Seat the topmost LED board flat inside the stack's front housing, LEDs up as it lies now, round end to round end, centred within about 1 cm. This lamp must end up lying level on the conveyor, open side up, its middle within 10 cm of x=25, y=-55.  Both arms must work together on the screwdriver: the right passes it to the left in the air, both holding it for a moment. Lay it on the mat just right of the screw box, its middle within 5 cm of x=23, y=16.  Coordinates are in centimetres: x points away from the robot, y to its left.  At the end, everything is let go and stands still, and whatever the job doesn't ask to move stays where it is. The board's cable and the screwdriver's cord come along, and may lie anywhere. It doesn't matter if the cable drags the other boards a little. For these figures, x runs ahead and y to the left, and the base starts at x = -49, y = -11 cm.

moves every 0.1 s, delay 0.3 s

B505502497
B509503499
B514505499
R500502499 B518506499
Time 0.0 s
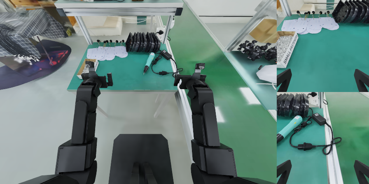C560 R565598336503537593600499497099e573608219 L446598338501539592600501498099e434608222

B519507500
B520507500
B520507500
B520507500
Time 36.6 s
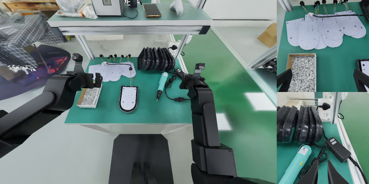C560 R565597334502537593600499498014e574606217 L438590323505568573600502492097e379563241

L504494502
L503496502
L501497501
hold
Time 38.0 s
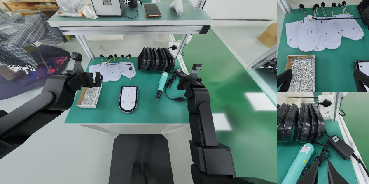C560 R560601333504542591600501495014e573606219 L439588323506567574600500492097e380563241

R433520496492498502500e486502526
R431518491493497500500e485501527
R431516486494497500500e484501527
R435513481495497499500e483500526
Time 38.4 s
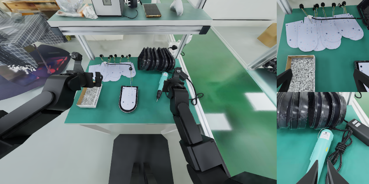C560 R540611331505553585600503492014e570606225 L439588323506567574600500492097e380563241

R439510478497497498500e482499525
R445507477499497498500e482499523
R451505477499497498500e483498522
R460502479e485498520
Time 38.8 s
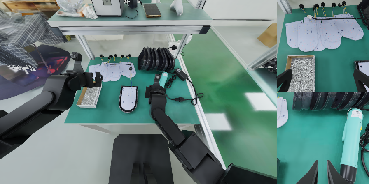C560 R517617322506560580600502492014e565606233 L439588323506567574600500492097e380563241

R467500484502497499500e487498517
R476499489502498499500e490498513
R484498495e492499510
R490496501e495499507
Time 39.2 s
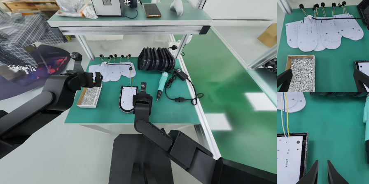C560 R503620312505561579600500493014e561606239 L439588323506567574600500492097e380563241

R494495505
R495495505
R495495505
R495495505
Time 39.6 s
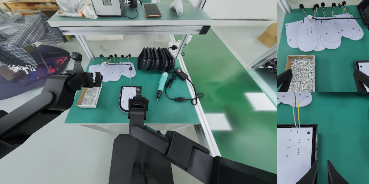C560 R500621309505562579600499494014e559606241 L439588323506567574600500492097e380563241

R495495505
R496496504
R498499502
hold
hold
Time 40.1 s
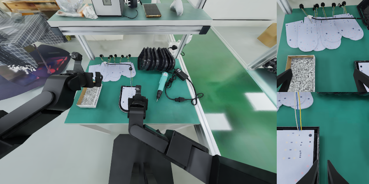C560 R499619310505560579600500494014e559606241 L439588323506567574600500492097e380563241

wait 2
R500502503
R499504506
R499504505
R500505504
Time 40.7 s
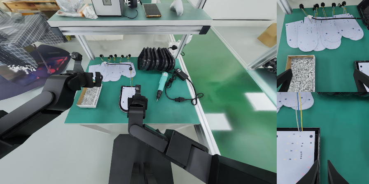C560 R499619311505560580600499494014e558605242 L439588323506567574600500492097e380563241

R501506504
R502506505e503498507
R502506505e503498508
R502506506
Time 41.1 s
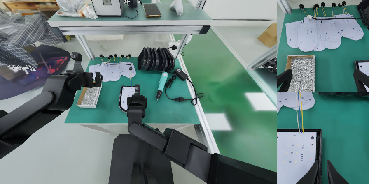C560 R498621312505560580600499495014e558605244 L439588323506567574600500492097e380563241

R504507502
R504505500
R504503500
R504503500
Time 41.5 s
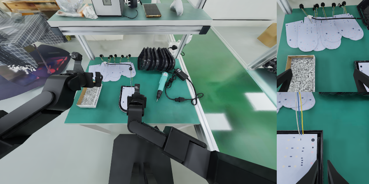C560 R498623314505560580600500494014e558605245 L439588323506567574600500492097e380563241

R504503500
R504503500
R503503500
R503503500
R503502500
R503502500
R503501500
R502502499
R502501500
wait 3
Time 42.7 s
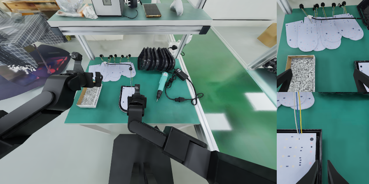C560 R498623314505560580600500494014e558605245 L439588323506567574600500492097e380563241

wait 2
R500501500
R501502500
R501506500
R501508501
R501507500500500499486
R502505499499500499486
R501504498
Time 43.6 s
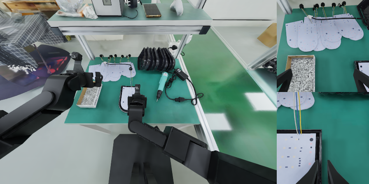C560 R498624315504559580600500494014e558605245 L439588323506567574600500492097e380563241

R501503499
R501503499
R501503499
R501503499
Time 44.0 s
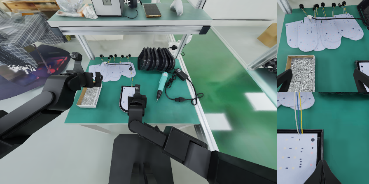C560 R498624315505559580600500495002e558605245 L439588323506567574600500492097e380563241

R501503499
R501503499
R501503499
R501503499
R501503499
R501503499
R501503499
R500496499
R499490499
R496476501500497501498
R492460505501494502498
R492446515504487503498
R489434523507482505498
R495429524507480505498
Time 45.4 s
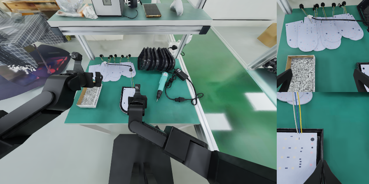C560 R500623312506566575600495497002e561603248 L439588323506567574600500492097e380563241

R496430520506479505498
R506427518507482505498
R514424516507484505498
R524426513507488505498
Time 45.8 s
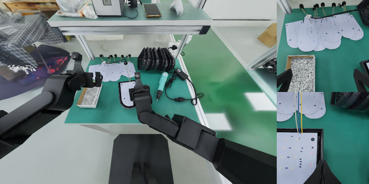C560 R498605319485566573597497523002e571597260 L439588323506567574600500492097e380563241

R530430509508491505498
R533435504507492505498
R536438502507493503498e547460517
R538438501507494503498e549455514
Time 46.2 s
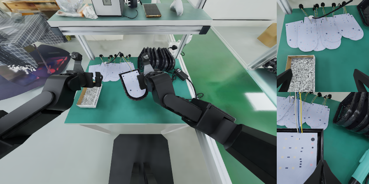C560 R508585324471565570592499539002e587585271 L439588323506567574600500492097e380563241

R540440500508495502498
R542445498507496503498
R542451496506496502498
R540456498508498501498e545459483
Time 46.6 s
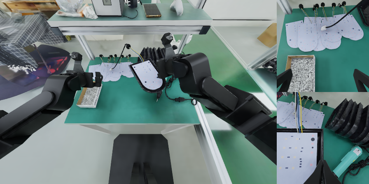C560 R525568325466565568589500545002e606572273 L439588323506567574600500492097e380563241

R533463498507499502498e539461483
R530468496506498500498
R515475497506498500498
R517477497505499501498
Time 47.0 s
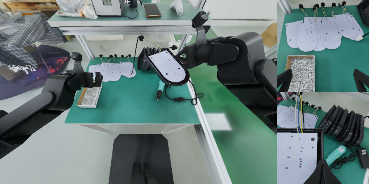C560 R542558325463564567588501547002e622559266 L439588323506567574600500492097e380563241

R519479495504497502498
R534477498505501500498
R522486498503501500498
R519488498502501500498
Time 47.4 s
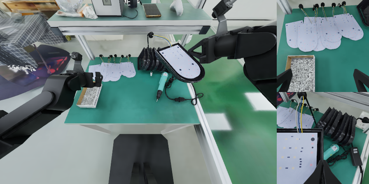C560 R551551324461562568587501550002e631551258 L439588323506567574600500492097e380563241

R523489497
R537487498503503499498
R526490500502504500498
R521493497502503500498
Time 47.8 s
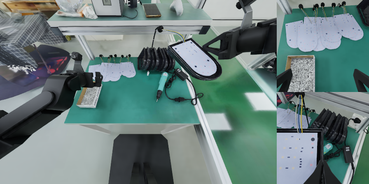C560 R561547323461562568587501550002e638544248 L439588323506567574600500492097e380563241

R522493494502502502498
R537495493501505499498
R525493497502504498498
R521498495501505499498
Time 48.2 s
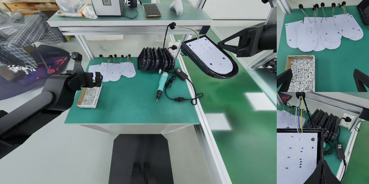C560 R572545322464561570589501545002e643536236 L439588323506567574600500492097e380563241

R522499493502505502498
R535503488499507498498
R524499493500505496498
R516499498505506506498e496550481
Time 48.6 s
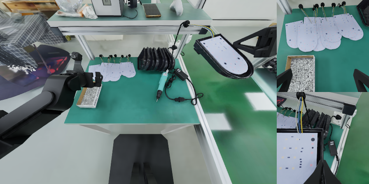C560 R584545320468559574593503537002e646527225 L439588323506567574600500492097e380563241

R523505493502506503498
R532506493502508504498
R520503496502506503498
R520504497503506503498
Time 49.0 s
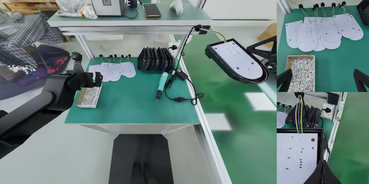C560 R596546317478562575595498530002e646528216 L439588323506567574600500492097e380563241

R524508495503505501498
R533515494502508504498
R520511496501506503498
R519510498501506502498
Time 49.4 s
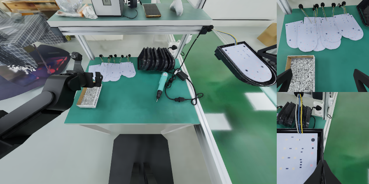C560 R606548315484561578597497522002e643537209 L439588323506567574600500492097e380563241

R522512498502505501498
R531519497502507503498e488526487
R520515498501505503498e490522491
R519514500502506503498
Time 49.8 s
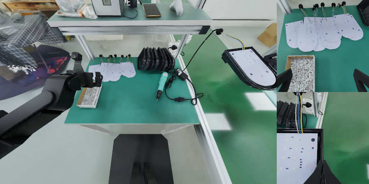C560 R616553314490561578599497515002e641544204 L439588323506567574600500492097e380563241

R521514502502505501498
R527521500501507502498
R518517499501506502498
R515518499501505503498
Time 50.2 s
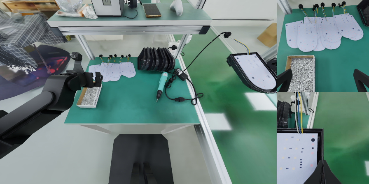C560 R626559314495561579600498508002e638549201 L439588323506567574600500492097e380563241

R518521501502505501498
R525529500500507502498
R513524499499505503498
R511523499500504502498
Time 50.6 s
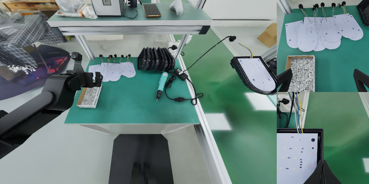C560 R636565315502560580600497499002e637551200 L439588323506567574600500492097e380563241

R513526501502505502498
R520534500501507503498
R510525500500504503498
R508521502501504502498
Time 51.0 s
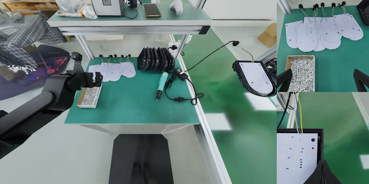C560 R644573315508560579600497492002e636552199 L439588323506567574600500492097e380563241

R510522506503504501498
R514531505502505502498
R507524502501504503498
R504522504502503503498e492518505
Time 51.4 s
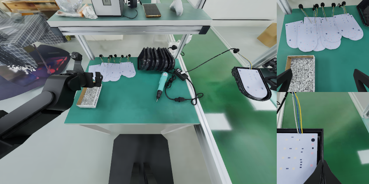C560 R652583314513561578599497485002e635555199 L439588323506567574600500492097e380563241

R505524507503503501498
R509533507502505502498
R503525504501503503498
R501524505502502503498
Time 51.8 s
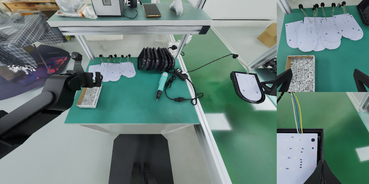C560 R658593315518561577598497479002e634558201 L439588323506567574600500492097e380563241

R502526508504502501498
R504536507502503502498
R498528505501502503498
R497523506501501502498
